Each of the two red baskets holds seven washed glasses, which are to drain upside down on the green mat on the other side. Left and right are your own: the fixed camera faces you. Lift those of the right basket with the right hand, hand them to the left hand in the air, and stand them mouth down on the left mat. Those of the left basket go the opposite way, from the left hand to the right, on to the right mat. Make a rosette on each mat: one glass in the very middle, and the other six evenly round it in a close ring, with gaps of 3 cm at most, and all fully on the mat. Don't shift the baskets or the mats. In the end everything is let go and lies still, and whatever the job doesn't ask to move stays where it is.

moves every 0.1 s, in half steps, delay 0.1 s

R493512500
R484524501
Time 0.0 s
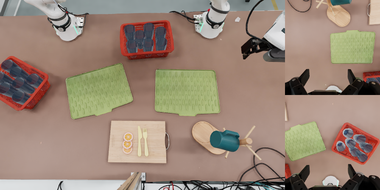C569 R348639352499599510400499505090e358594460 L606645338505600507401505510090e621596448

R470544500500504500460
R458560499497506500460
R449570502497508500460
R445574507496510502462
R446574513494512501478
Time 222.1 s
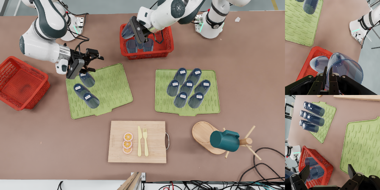C569 R442702372568572515436568465090e366594462 L487697415445576534465442573008e608595459

R562470493510510460500 L538478458526470539492
R562470493510510460500 L537476460529470538492
R560470492510510460500 L535474459530472540492
R560470492508510459500 L534474458529472541492
R559470491508512459500 L529476454529470541492
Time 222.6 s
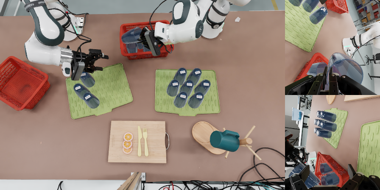C569 R451699372583554514449583477090e367595458 L492697405424556533466422553008e610595457

R559470491508512459500 L525480452528470540492
R558472493507512460500 L524484451528468540492
R556472494507512460500 L523484448526468542492
R555472493507512460500 L523484445526468542492
R554472495507514460500 L524482443526468542492
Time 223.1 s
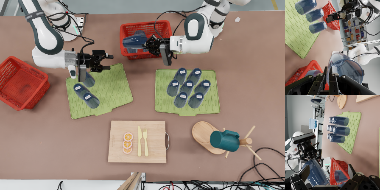C569 R461695371593535511467594488090e369597453 L497697395409532525475407529008e610596451

R554472495507514460500 L527482440526466542492
R554472495506516462500 L527480440526466542492
R555472496507516463500 L530482432525466541492
R552472496506516465500 L532482429522466538492
R538476498503512472500 L527482443513474529492
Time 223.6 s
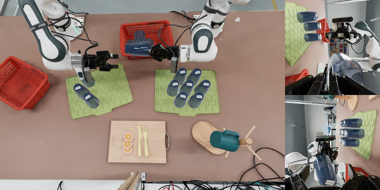C569 R471692370599514505486599499090e371599448 L501697384401508511492400505008e607599443

R531480498498510479500 L526482447505482521492
R525478496497508483500 L523478452499486514492
R525476493495508486500 L519472450496488512492
R522476494495508486500 L517470453495490511492
R520478493494508488500 L514472461495492511492
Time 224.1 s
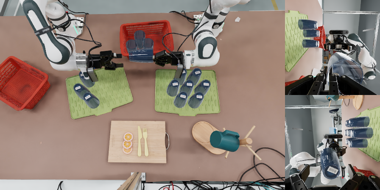C569 R476691370600506502494600503090e373600445 L505699376400501504499400498008e606601437

R519480491493506490500 L512476467496494509492
R519482491493506490500 L511478471496494509492
R519482491493506490500 L512478474497496508492
R520482490493506490500 L512478474497496508492
R521482488493506490500 L513476475497498508492
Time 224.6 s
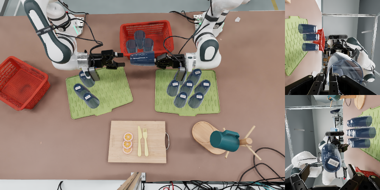C569 R478690371600504501496600504090e374600445 L506698372400500502500400499008e606602436

R517484487492506491500 L511476481497498508492
R515484486493506492500 L509476487497498508492
R512486487493506492500 L509476492497498508492
R512486487493506492500 L506476495497498508492
R511486488493506492500 L506476495497498508492
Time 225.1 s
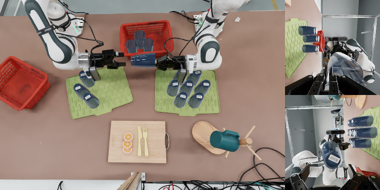C569 R479689371600503501497600504090e374601445 L507699369400500502500400499008e606603434

R511486488493506492500 L506476495497498508492
R510490490495504494500 L506478495498498506492
R506492495495502496500 L505484496
R502496497 L503490500
L500492503
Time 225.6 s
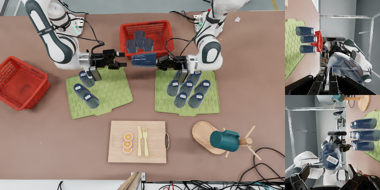C569 R480688370600501499499600501090e374601445 L508696368400497501503400499008e606603434

L499494504
L499494504
L500494503
L502496501
L502496501
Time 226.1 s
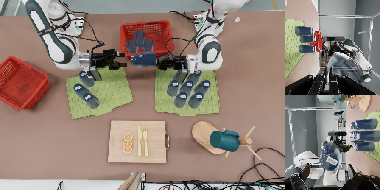C569 R480688369600500499500600500090e374601445 L507696369400496502504400499008e607603434

hold
hold
hold
L502504501
hold
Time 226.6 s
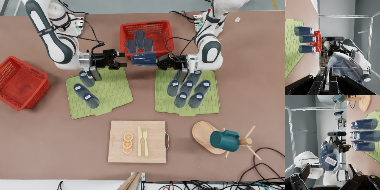C569 R480688369600500499500600500090e374601445 L508695369400496501504400500008e607603435

hold
hold
hold
hold
R511500495501500498500
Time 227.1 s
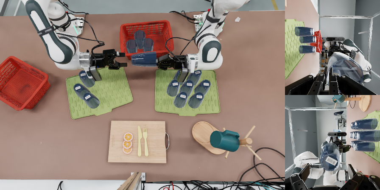C569 R480688369600500499500600500090e374601445 L508696369400496501504400500008e607603435

R526502492501500496500
R548502488500500493500
R571504488500500493500
R578506492499498494500
R576508494
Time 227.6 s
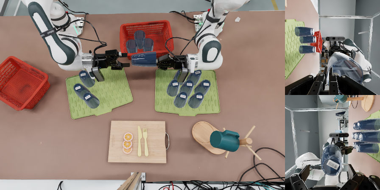C569 R485687368600497498503600501090e376602443 L508696369400497501503400500008e607603435

R562508493
R549508491
R533506492
R520506493
R515506493
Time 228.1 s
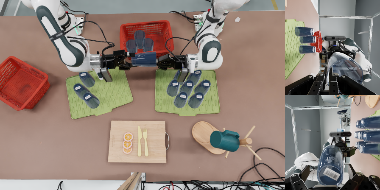C569 R493687368600495500505600501090e379605439 L508696369400497501503400500008e607603435

R512506494
R511506495500502503460
R511506495500502503460
R511506498500502503460
R508504499502500501460
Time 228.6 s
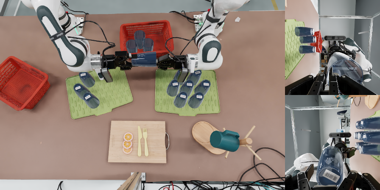C569 R494687368600496499504600501069e380605439 L508696369400496501504400500008e607603435

R507498500500500500460
R507498500500500500460
R507498500500500500460
R506498502
R506498502 L498500503
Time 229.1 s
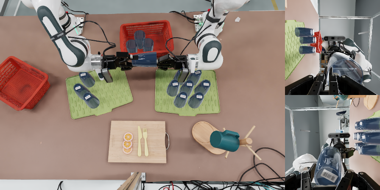C569 R494688367600496498504600501064e380605439 L508695368400496500504400500008e607602435

R505498504 L498500503
R505498504 L498500503
R505498504 L498500503500502500528
R505498504 L499500504500502500528
R490498503 L515500503500502500528
R473500500 L530500502500502500515
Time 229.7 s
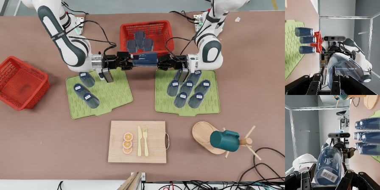C569 R495688368600497499503600501064e380605439 L508695369400496500504400500028e607602435

R444500496 L558500505
R418502497 L581498512
R396506500 L576502541493508492500
R381506507 L562504568486514485500
R379506513495492511490 L533506584478522476500
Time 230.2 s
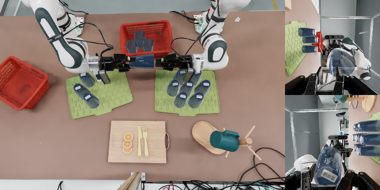C569 R489690365600497497503600501064e379605438 L516697370400499502501400501036e610601437

R383506518489486522490 L512508585474526468500
R395500522486482532490 L496510579470528463500
R405494522484480538490 L488510578468530462500
R413494521485482544490 L484512575468530462500
R417496516486482547490 L486516574470530463500
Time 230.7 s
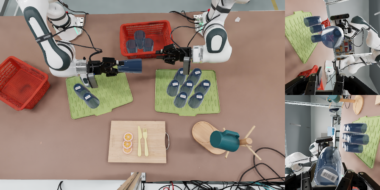C569 R474695364599512505488599492064e374603440 L516698384403519516484403520036e614597447

R419498510486482547490 L487516572473528463500
R418502507486482547490 L488518571474528461500
R418508504486484547490 L489516569474528461500
R418512504486484547490 L490514567474528461500
R418512504485484548490 L490514565473526463500
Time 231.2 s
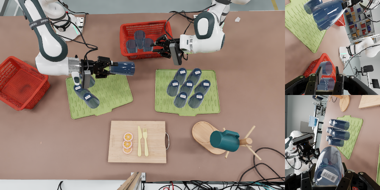C569 R463698363590541513463590477064e371600446 L511701397415545527469415543036e615594457

R418512504486484549490 L489514562471526462500
R418510504486484549490 L488514563471526462500
R418510504487486548490 L487514562472526460500
R418510504486486547490 L486512559473526463500
R415512505485486548490 L486512557473526463500
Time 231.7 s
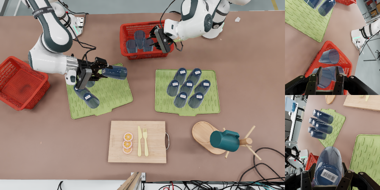C569 R453703361573567517443572461064e371599449 L507704410435570530460435565036e616593466

R415514505485486548490 L483512554473526463500
R415516505485488548490 L481510553473526463500
R415518505485488548490 L478510551472524464500
R415520505483488550490 L478510551472524464500
R416524506483488550490 L478512551472524464500
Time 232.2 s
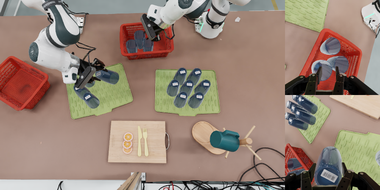C569 R443708359549586514431548445064e371598450 L504706423459588524462460583036e615593470

R418526507483488550490 L478512551473524463500
R421530506483488550490 L475514548474524464500
R421536506483488550490 L473516550476526462500
R422546508485488548490 L468522554478526462500
R424556509485490548490 L464524556478524462500
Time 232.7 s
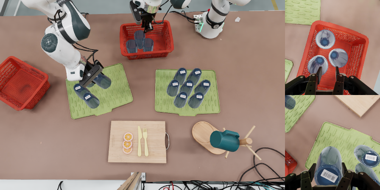C569 R435714357521598506429519433064e373598451 L501707435483598508471487595036e613594472

R428572510489494539490 L459528559485518469500
R432578508493498527490 L459530559492510477500
R438566507497500518490 L468528541499504484500
R439558505499504514490 L475532527501500488500
R439548505499504512490 L481532516502498491500
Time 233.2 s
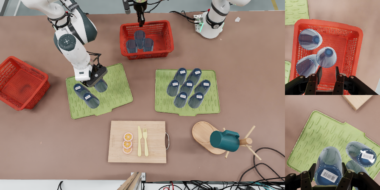C569 R431725358505600500431504427064e376600448 L495711448496600499481500598036e606595468

R440540503499506512490 L482532511502498491500
R439536505500506510490 L482530511502498494500
R442528505500506510490 L480526507502496494500
R442524505498506509490 L483526500
R444520506498506509490 L485528494
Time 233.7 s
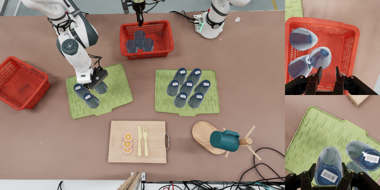C569 R429732358504600500431503427064e377601445 L494714452499600499482500598036e603595466

R444520506500504510490 L484530491
R444522506500504510490 L485532489
R444522506500504510490 L487532491
R445518504500504510490 L487528491
R445514504500504510490 L490522490
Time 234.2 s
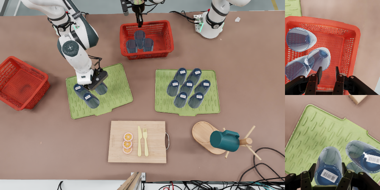C569 R429734358504600500431503428064e377602444 L494717453499600500481500598036e601596464

R446508505500504510490 L490518490
R446506505498504509490 L490514490
R446504505498504509490 L490512490
R448504507500504510490 L491512488
R455502507500504507490 L490512490
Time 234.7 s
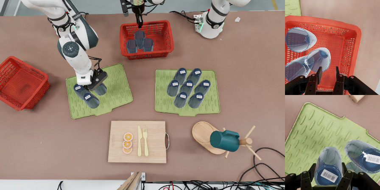C569 R426736357502600500431502428064e377602444 L494718452499600499481500598036e600596463

R470496508 L490510493
R486492509 L494506495
R496488509 L497502498
R500488507
R501490506 L503494500
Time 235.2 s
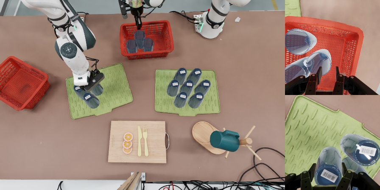C569 R422737358500600500430500429064e376602444 L492720451500600500480500598036e598597460

R502494504 L504494501
R503498502 L506494499
R503502502 L508496499
R504504501 L507496498
R504504501 L507496498
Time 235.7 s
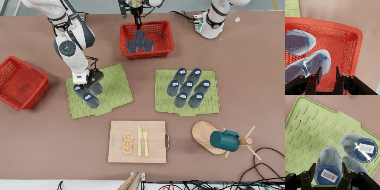C569 R421735358500600499430499429064e376601445 L491720452500600501480499598036e597598460

R504502501 L507496498
R503502500 L507496498
L504496498
L504496498
L504496498
L503498500
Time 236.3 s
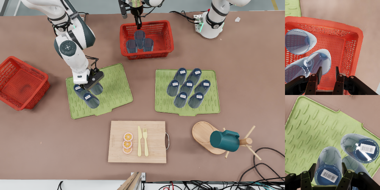C569 R422735359500600499430499429064e376601445 L492720452500600500480500598036e598597461

hold
hold
L504502501
L504504501
hold
hold
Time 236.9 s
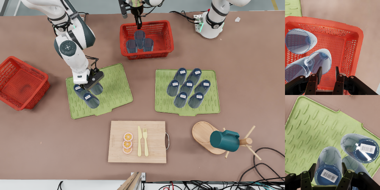C569 R422735359500600499430499429064e376601445 L492720451501600500480500598036e598597461

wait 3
R504506495502502501490 L497512500
R506512492 L496526502
R507514490 L494542501
R508518489 L492556501
R508516489 L489564505
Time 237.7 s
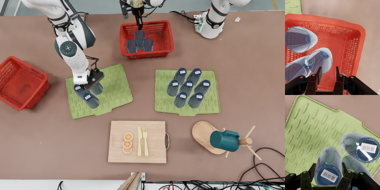C569 R421736359500600500429500429064e376601445 L494722451501600498480502598036e598597461

R508514489 L485572507
R508510489 L481572509
R508506489 L481572509
R507504488 L481562509
R507504488 L481554509
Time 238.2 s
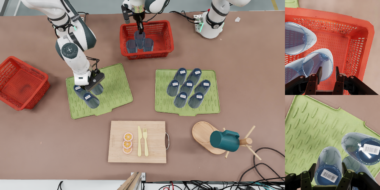C569 R422738359499600501429500429064e377602444 L494731450501600498480502598036e594599457

R505504489 L483540510
R504504491 L483528510
R504502495500498500517 L483520510
R502500497500498500517 L482516507
R501490498500500500517 L482516507
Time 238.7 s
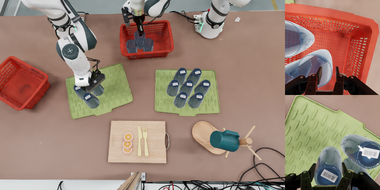C569 R423739358499600501429500429065e377602443 L494735451501600498480502598036e591601455

R499482502500500500514 L485514507
R498470503 L486512505504502501465
R494460508 L489508502502502501464
R493446512 L493502500502500501466
R491432516 L496498499500500500483
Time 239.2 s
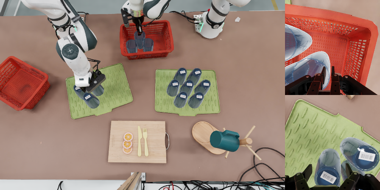C569 R424736355500600499429500429081e377602443 L492737452500600500480500598012e590602453

R490416520 L503500502500500500493
R492404521 L503500502501500498493
R497400525 L505486504501500498493
R503402527 L503472502
R509412529505502496509 L505444504
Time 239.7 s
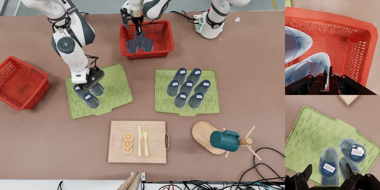C569 R425724355499600499430499429081e375600448 L492737451499600500480500598007e590602453

R516422529508504493509 L506418502
R519440529511506485509 L508394499
R520452530513508479500 L514378495
R518462530513508479500 L518382493
R513468527512506477500 L522384494
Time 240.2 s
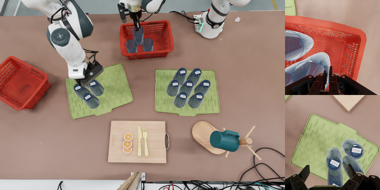C569 R429713356504600501427504432090e373598452 L489726452500600501479499598007e593600456

R510468527512506477500 L522386497
R508466526513504475500 L521390498
R509466524512504474500 L522388494
R512464524513504472500 L520386490
R511466525511504475500 L521398488
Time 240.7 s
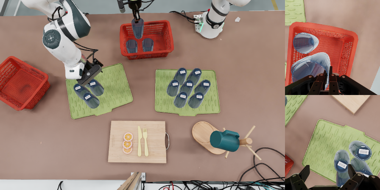C569 R433710357517598506424517437090e372598452 L490708451500600500479500598007e601596464

R514464525513506472500 L525406473502502504493
R520464527512508469500 L528414458505500506493
R523462527513508465500 L530430445514492515493
R524464525513508465500 L533444435521484523493
R525464526514508463500 L533458435523478529493
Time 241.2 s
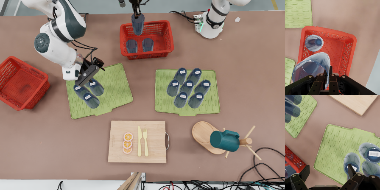C569 R438707358532594511424533444090e372597452 L491694445496600504475495597007e607594468

R525466526514508463500 L535472436522476534493
R527468525513510462500 L534478440523474537493
R527470525512510464500 L534480443522474538493
R527474525512510464500 L534478443522474538493
R525476526512510464500 L531478444522472538493
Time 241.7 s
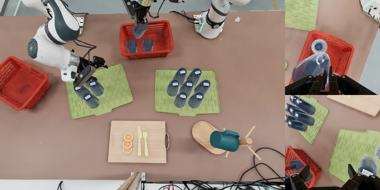C569 R445703360551585515428551453090e371597452 L493691433475595520462471588007e613593471

R524476525512510464500 L531476444522472538493
R525476523512510464500 L529476444522472538493
R525478521512510464500 L529474444522472538493
R526478519510512463500 L527474443522472538493
R527480517510512463500 L527472443519470539493
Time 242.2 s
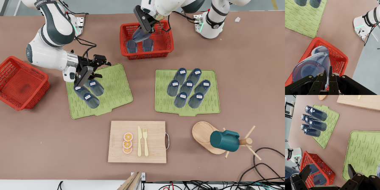C569 R452700362567572517436568464090e370597452 L496690421451582529456447572007e617593471

R525480516510512463500 L527472443519470539493
R527480515510512463500 L527470443520470540493
R526480512510512463500 L526470445522470538493
R526480512510512463500 L526468445522470538493
R527480510509514464500 L523468445523472539493
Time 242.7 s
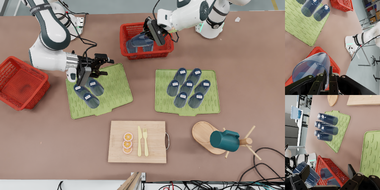C569 R459697364581556516448582474090e370598451 L498688409429564529456427553007e618593468

R526480509509514464500 L520468445523472539493
R526480509507514463500 L520472443525472541493
R527480510507514463500 L517474440524472542493
R527480510507514463500 L515476439524472542493
R527480507507516463500 L515476436522472541493
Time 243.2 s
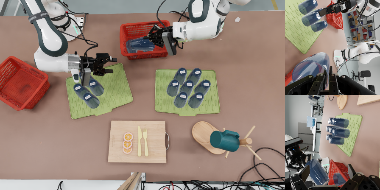C569 R465694366591538513464592485090e371599449 L501685399412542523466411530007e619593465

R527478507507516463500 L514476433523470539493
R525478506507516463500 L515474432522470541493
R524478505507518463500 L517474433522468541493
R525478503507518463500 L520472425520470540493
R523480502508518466500 L521474424517472535493
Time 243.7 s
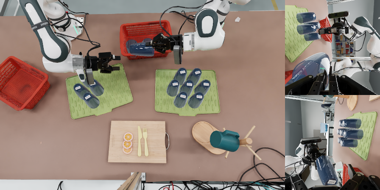C569 R473692367598518508482598496090e373600446 L503683387402518511483402508007e617594458

R513484499503514475500 L518474439510480527493
R508484499500512480500 L517474443503486520493
R507482498497512483500 L513472448498490513493
R507480498497512483500 L510468445495492511493
R504482498498512486500 L509470450496494509493
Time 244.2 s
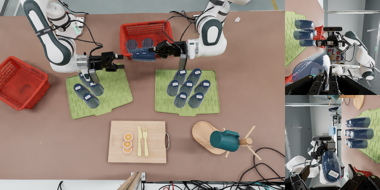C569 R477690368600507504493600501090e374601444 L506683378400508504492400498007e615595453

R501486498497510488500 L508472459496494509493
R500488497495510489500 L508476466497496508493
R500490497494510491500 L507478470497498508493
R500490497494510491500 L508476472497498508493
R500490497496508492500 L508476472498498506493
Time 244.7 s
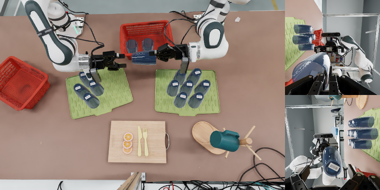C569 R480689369600504502496600503090e374601443 L507682373400507502493400499007e614596450

R498490499496508492500 L510478473498498506493
R497492498495508494500 L510478480
R495492496495508494500 L508480486
R494492495495508494500 L507480490
R494492495495508494500 L508480493
